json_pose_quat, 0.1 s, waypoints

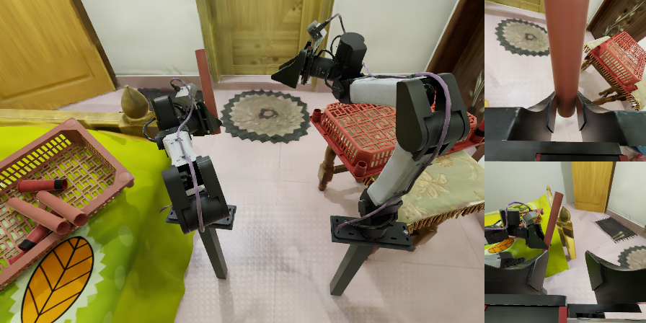R 328 37 320, 23 97 10, 96 -21 -16, 71. L 252 242 175, 88 -41 -23, -31 -87 37, 33. Camera -406 2 720, 66 16 -73, 16 -98 -7
{"right": {"position": [0.328, 0.037, 0.320], "rotation": [0.504, -0.558, -0.373, -0.543], "gripper": 0.071}, "left": {"position": [0.252, 0.242, 0.175], "rotation": [0.251, 0.784, -0.019, 0.568], "gripper": 0.033}}

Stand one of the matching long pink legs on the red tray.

{"right": {"rotation": [0.504, -0.558, -0.374, -0.543]}, "left": {"position": [0.273, 0.224, 0.192], "rotation": [0.246, 0.745, -0.095, 0.613], "gripper": 0.000}}
